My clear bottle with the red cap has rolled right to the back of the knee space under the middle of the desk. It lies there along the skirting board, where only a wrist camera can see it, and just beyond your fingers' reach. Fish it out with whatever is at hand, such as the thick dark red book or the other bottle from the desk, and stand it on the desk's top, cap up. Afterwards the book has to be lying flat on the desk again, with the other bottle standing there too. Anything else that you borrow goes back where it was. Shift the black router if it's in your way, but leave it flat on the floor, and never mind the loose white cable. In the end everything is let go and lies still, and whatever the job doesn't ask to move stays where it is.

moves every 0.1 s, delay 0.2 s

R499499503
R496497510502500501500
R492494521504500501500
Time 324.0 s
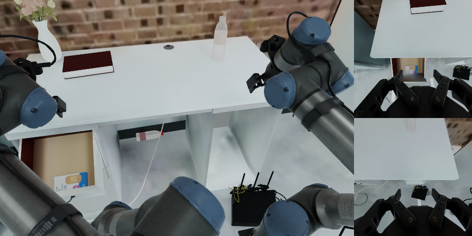C542 R575631432492588547598499519088 L397629395491588546598500519087

R487491532507500502500
R484490542509499502500
R481487549511499503500
R481486556513499503500
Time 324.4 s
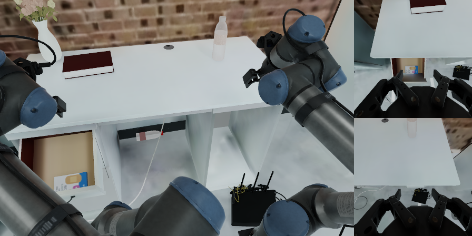C542 R572629440491585552598499519088 L397629395491588546598500519087

R480485560514500504500
R480486563515500504500
R480486564515500504500
R482488563515501503500
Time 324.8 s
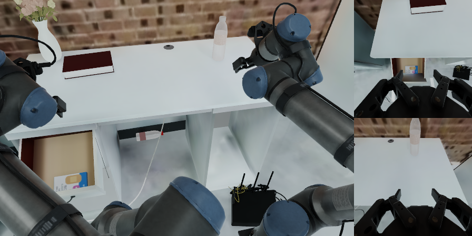C542 R565624460486575565598500520088 L397629395491588546598500519087

R485489561516501503500
R487491558516501503500
R489492554516501503500
R491494549514501503500
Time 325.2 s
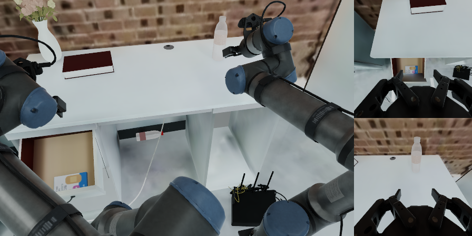C542 R558620482484560578598500520088 L397629395491588546598500519087

R493496543513501502500
R496498537512501502500
R497499530511501502500
R499499524509501502500
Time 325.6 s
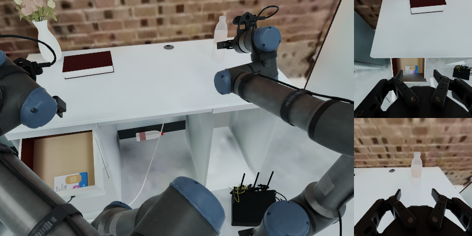C542 R555618499483545588598500519088 L397629395491588546598500519087

R499500518507501501500
R500500511504501500500
R500500505
hold
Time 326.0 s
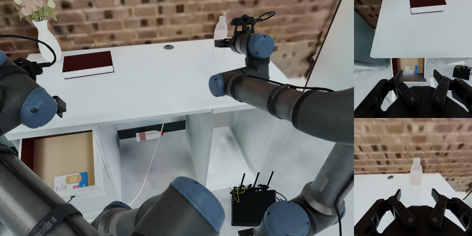C542 R554618507483535592598500518088 L397629395491588546598500519087

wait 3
R497504517
R491515554
R489530588
R492534584
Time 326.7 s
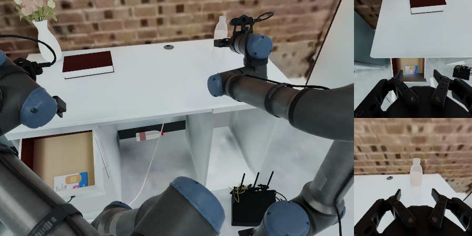C542 R554618511484534592599500517088 L397629395491588546598500519087

R498522546
R500507512
hold
hold
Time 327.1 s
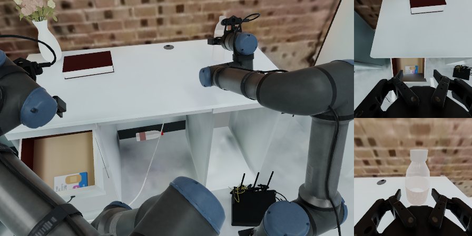C542 R551628535484535592598500517088 L397629395491588546598500519087

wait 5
R500500500500500500460
R500500500500500500460
R500500500500500500460
R500500500500500500460
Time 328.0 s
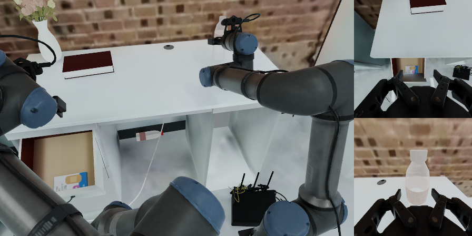C542 R551627535484534592598500517079 L397630395491588546598500519087

R500494500500500500460
R500488500500500500460
R500483500500500500460
R500480500
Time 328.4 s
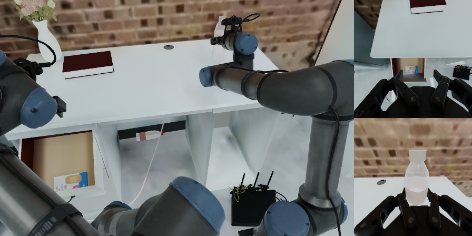C542 R551627535484535592599500517059 L397630395491588546598500519087

R500486500
R500492500
R500498500
R500498500
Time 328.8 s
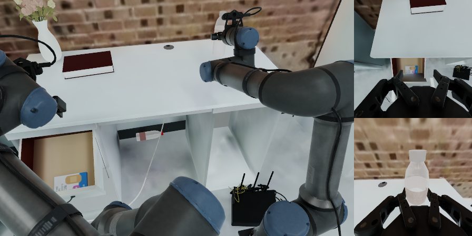C542 R551622535484535592599500517059 L397630395491588546598500519087

R500498500
R500498500
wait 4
L501500502
L504501506501499501500
L509502512502499502500
L516504519504498503500
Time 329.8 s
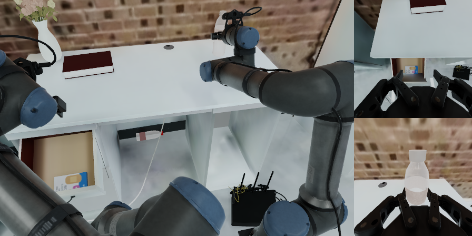C542 R551622535484534592599500517059 L398629395491588546598500519087

L523503524506498504500
L530503528509497504500
L538501530511497503500
L546499531514496501500
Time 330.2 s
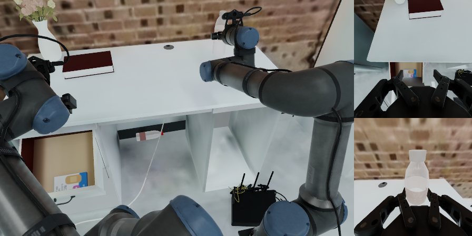C542 R551622535484534592599500517059 L404630402487585551598503521087

L554497529516497499500
L560495525518497497500
L565493519519498494500
L567491512520499491500
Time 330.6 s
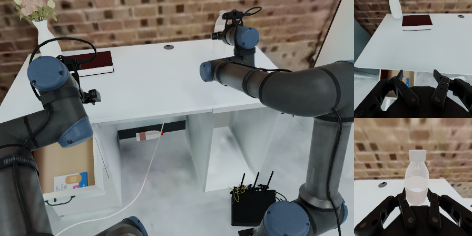C542 R551622535484534592599500517059 L421630412483575565597499526087

L566490505519500489500
L562490499517500488500
L555490494515501488500
L545492492513501489500
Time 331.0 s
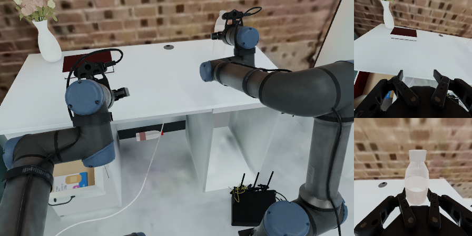C542 R551622535484534592599500517059 L444626416490558581595483525087

L534493492510501491500
L522495494506501494500
L509499497502501498500
L502500499
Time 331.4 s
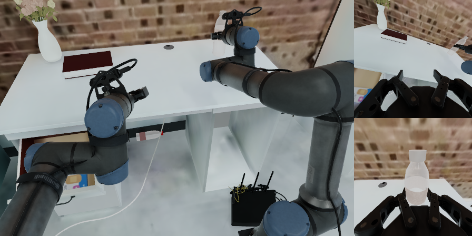C542 R551622535484534592599500517059 L460623414497546589592467520087

hold
hold
hold
L503499500501500499500
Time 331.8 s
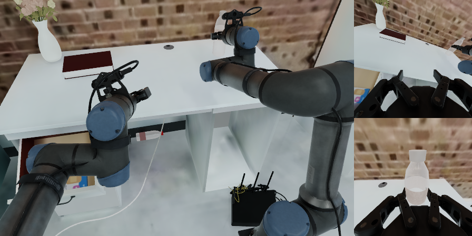C542 R551622535484534592599500517059 L461623413498545589592466519087

L510498501502500496500
L521496502505500492500
L532495502507501488500
L543494499510502484500
L551493495510503480500
L558492489511504476500
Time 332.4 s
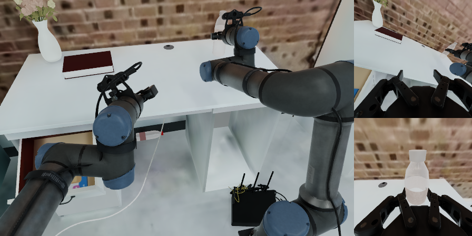C542 R551622535484534592599500517059 L467622414502541591589458517087

L562491482510505472500
L564492473510507469500
L563492466508508467500
L560493459507510466500
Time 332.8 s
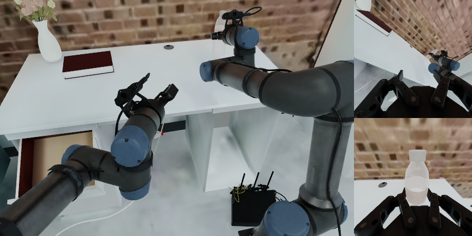C542 R551621535484534592599500517059 L490618409518523596570429504087

L555494454504511466500
L547496451503511468500
L539497451501511470500
L531498454500511473500
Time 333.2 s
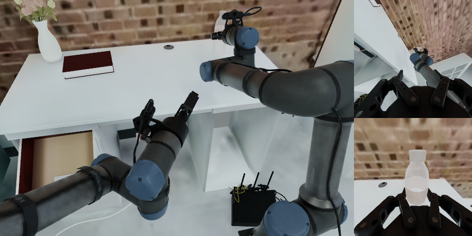C542 R551621535484534592599500517059 L509615396534506594539408491087

L522499461498510477500
L515500470498508483500
L509501481499504489500
L504501491500502495500
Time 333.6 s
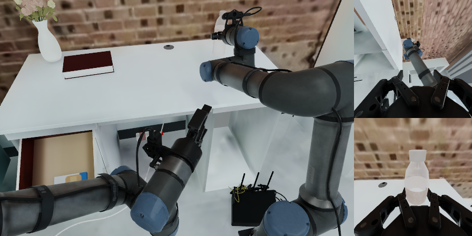C542 R551621535484534592599500517059 L521614378546491588501401489087

L501501498
hold
hold
hold
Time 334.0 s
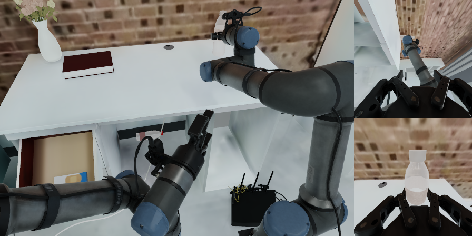C542 R551621535484534592599500517059 L523614375548488587494401489087

R499499497499499501490
R496496487497497504490
R492492471494494508490
R488489453490492512490
R485487436486490516490
R483486420482489519490
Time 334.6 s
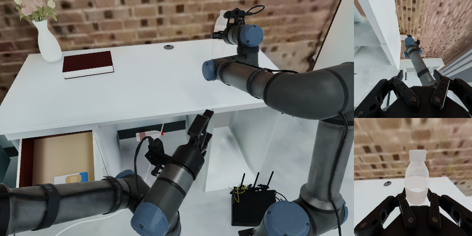C542 R549619529477537590597507522059 L523614375548488587494401489087

R482487404479488522490
R482489390476488524490
R483492378473488525490
R485494371471488525490
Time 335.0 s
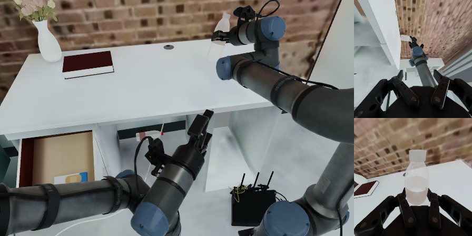C542 R543614499455548576589536530059 L523614375548488587494401489087

R487496368469489524490
R489498370469490523490
R492499376469492521490
R494500387471493519490
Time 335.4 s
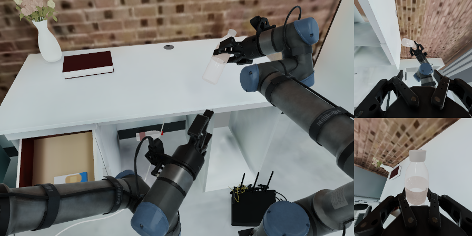C542 R538612453430552549568570522059 L523614375548488587494401489087

R496500402474494516490
R497501420478494513490
R499501440483496509490
R500502464489498506490
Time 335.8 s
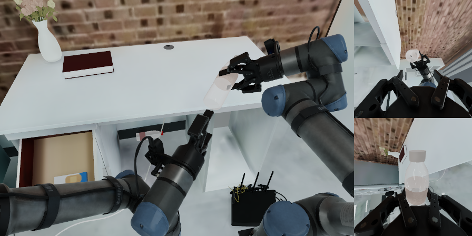C542 R535611414415547524548587499059 L523614375548488587494401489087

R500502484495499503490
R499502496
hold
hold
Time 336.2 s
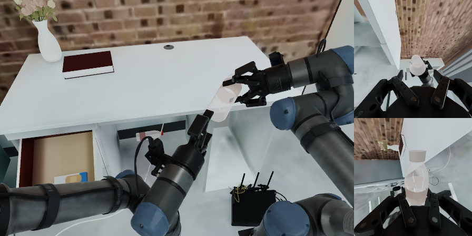C542 R535611401411543516542590490059 L523614375548488587494401489087

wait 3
L510496515
L527492544
L533491558
L522495540
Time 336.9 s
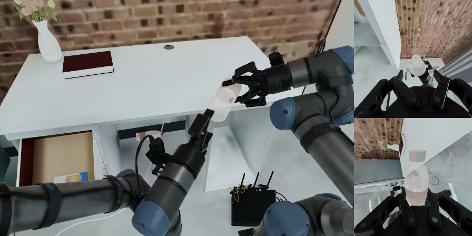C542 R535611401411543516542590490059 L525614378548488587494401489087

L506499513
L500499500
hold
hold
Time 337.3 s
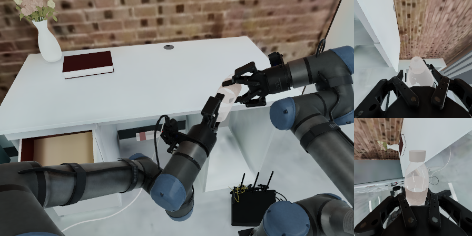C542 R535612401411543516542590489059 L532612390548488587494401489087

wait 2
L500499499500499500460
L500499499500499500460
L500500500500500500460
L500501501500500500460
L500500500500500500460
